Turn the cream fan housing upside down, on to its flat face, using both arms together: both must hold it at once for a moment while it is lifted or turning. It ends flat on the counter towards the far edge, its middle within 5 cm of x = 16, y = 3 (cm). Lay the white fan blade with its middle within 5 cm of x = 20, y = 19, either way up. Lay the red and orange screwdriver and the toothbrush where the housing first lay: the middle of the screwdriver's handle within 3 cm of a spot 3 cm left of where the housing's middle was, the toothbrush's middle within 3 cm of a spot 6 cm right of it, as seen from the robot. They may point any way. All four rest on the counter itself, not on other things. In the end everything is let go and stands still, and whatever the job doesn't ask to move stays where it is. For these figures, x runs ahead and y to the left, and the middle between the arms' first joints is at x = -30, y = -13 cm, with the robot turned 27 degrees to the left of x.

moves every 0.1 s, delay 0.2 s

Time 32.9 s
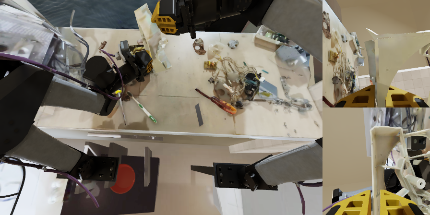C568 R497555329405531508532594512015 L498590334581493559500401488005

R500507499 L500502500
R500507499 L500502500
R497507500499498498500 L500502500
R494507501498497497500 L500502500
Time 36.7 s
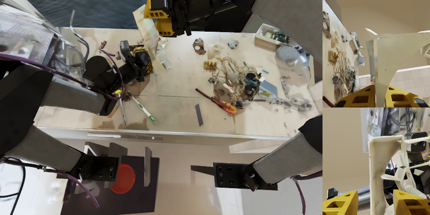C568 R494558330407536502536592513033 L498590334581493558500401487005

R500495497
R500495497
R500495498
R501495498
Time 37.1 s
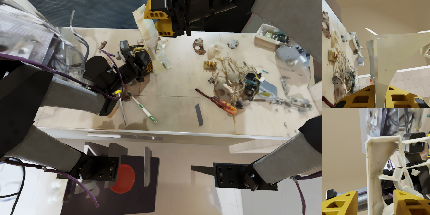C568 R494558330407536502536592513033 L498590334581493558500401488005

R501496498
R500497499
R500498499
hold
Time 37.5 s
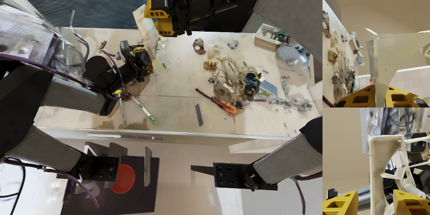C568 R494557329407536502536592514033 L498590334581493558500401488005

hold
R499501497500500499491
R497501495501500498491
R498502495501500498494
R498502494502501497500
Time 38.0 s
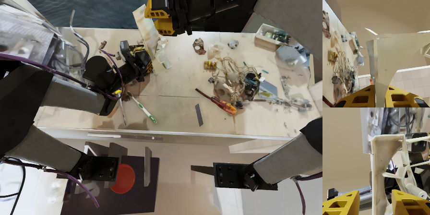C568 R494557329407536503536592514025 L498590334581493558500401488005

R496504492502500496500
R496506492501500497500
R497507494
R498508496499499498491
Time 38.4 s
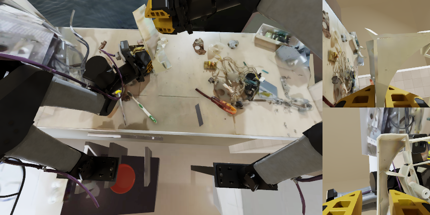C568 R494555328407537505537591516024 L498590334581493558500401488005

R498506498500499498491
R498506497500499498486
R498506497499499498488
R498505497499499499491
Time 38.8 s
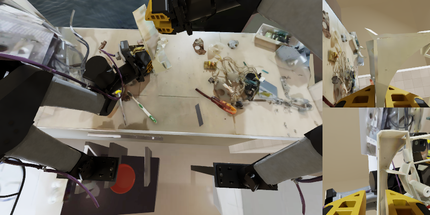C568 R494556328408538505538591516009 L498590334581492558499401488005

R497503498 L500502501
R497503498 L500502501
R497503498 L500502501
R497503498
R497503498
R498502498
R498502498
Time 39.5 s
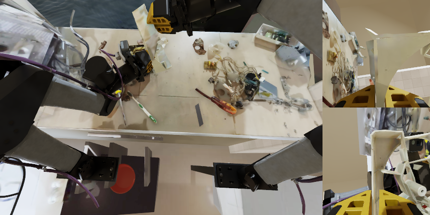C568 R494557328408539506539591515003 L498590334581492558499401488005

R498502498
R498502498
R498501498
R498501498
R498501498
R498501499
R498500499 L501500500500500500528
R498500498 L500499500500500500528
L500499500500500499516
R508500509500503500497
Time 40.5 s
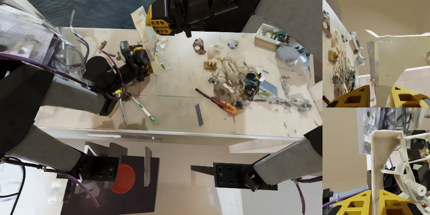C568 R491557325408539502539591517003 L498590334581493558500401488032

R509499511501504500497 L488499491
R507499510501503500497 L476501482
R506499508 L469501476
R503499505 L466495470500500502500
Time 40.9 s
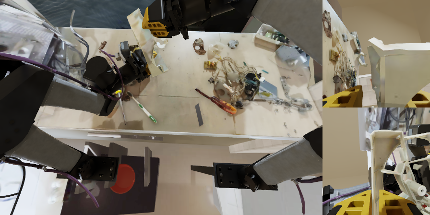C568 R492558326408539502538591516003 L496593333581496559501400491032

R501498504 L468496467498500505500
R500498503 L474498468497501507500
R502508505505498495497 L486508475493500512500
R506517507509496489497 L496521481486499517500
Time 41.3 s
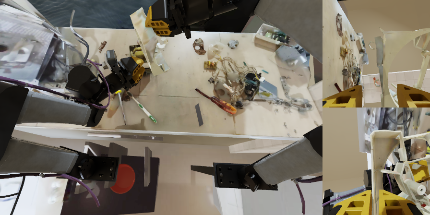C568 R493558326408539503539591515003 L484591325579498562504400492032

R510528511512494483497 L500529483482498521500
R514537511513493479497 L500532485479496523500
R517543510514492476497 L499532489479495525500
R518545507514492475497 L496530490479493525500
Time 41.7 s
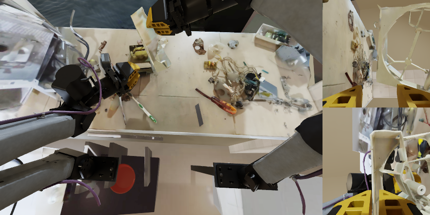C568 R494562330412547503546584528003 L484594319578517561519402503032

R519544507515491474497 L494530489480492526500
R520543507515491474497 L493529488481492526500
R519542508516491474497 L492525488482492526500
R519543508515490474497 L491521488483492526500
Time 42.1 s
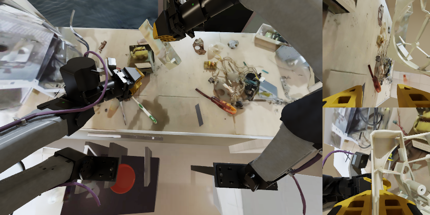C568 R498572333422562505558569543003 L485601316570542558537409520032

R519543509515490474498 L490520488483492526500
R519544509515490474497 L489523488483492526500
R518544509515490473497 L488526487482491526500
R517546507515490473497 L487524486482491526500
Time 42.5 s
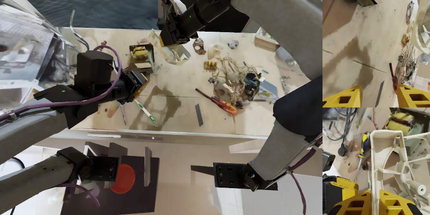C568 R504584338438578512567544559003 L486606313553568550558427537032

R515548508515490473497 L487520487482490526500
R515548510516490473498 L487518487483490525500
R515545513517490474497 L487518486483490525500
R515543516518490474497 L485518484483490526500
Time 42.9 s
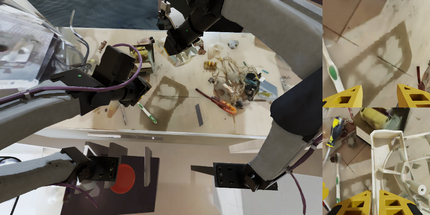C568 R509594339454587517569523569003 L487612310536584540570447549032

R516543517519490474497 L485517483483490526500
R516543517519491474497 L484516482483490526500
R512546515516493478497 L484514482484491526500
R509546513513495483497 L483513482484491525500
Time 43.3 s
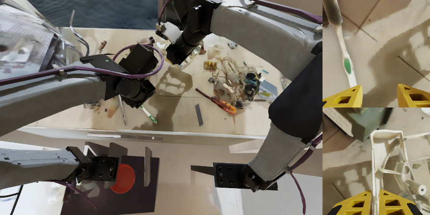C568 R513607342471592527563497578003 L487618307515595527576472559032

R505536512510497488497 L482508484488493520500
R503532509507498492498 L481503487493494515500
R500528507505499494497 L482499489496496511500
R499526504504500495497 L485497492498497509500
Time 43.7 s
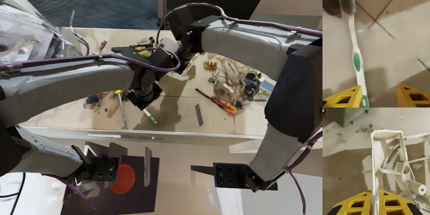C568 R516620344482592534556481580003 L487623304496599514576494565032

R500526501502500496498 L488497494498497507500
R500520499501501496498 L489497494499498507500
R500514499501501496498 L491498495499498506500
R501511498501501496525 L493499496499499504500
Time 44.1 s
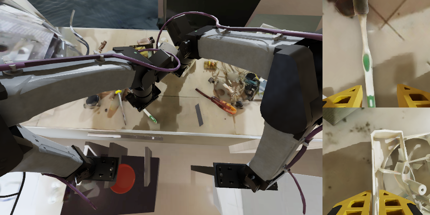C568 R516625346482591537556479580003 L485622303492599513574497567032

R501511497500501495525 L495500498
R502511496500501495518 L497500499
R502511494499501495500
R504497488499500496500
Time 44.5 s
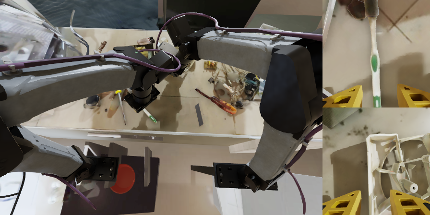C568 R516625347482590539556477580027 L483622302488599512574501567032

R507482484498501497500
R508474484
R515462479498501499500
R521452475498502499500
